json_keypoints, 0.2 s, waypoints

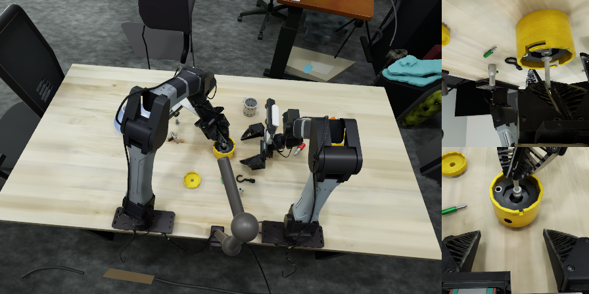R 290 -68 50, -1 87 -50, 100 1 0, 92. L 300 8 94, -33 -53 -78, 82 -57 4, 6. Camera -170 -8 846, 50 3 -87, 9 -100 2
{"right": {"points": [290.9, -172.1, 109.7, 233.6, -68.7, 49.8, 345.8, -67.8, 49.3]}, "left": {"points": [339.4, 71.6, 187.5, 310.6, 0.6, 94.2, 289.3, 15.6, 93.1]}}

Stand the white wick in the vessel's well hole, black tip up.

{"right": {"points": [291.0, -172.1, 109.6, 233.2, -68.8, 49.8, 346.2, -67.7, 49.3]}, "left": {"points": [340.7, 70.7, 182.0, 308.3, 1.6, 88.8, 291.9, 13.0, 88.2]}}
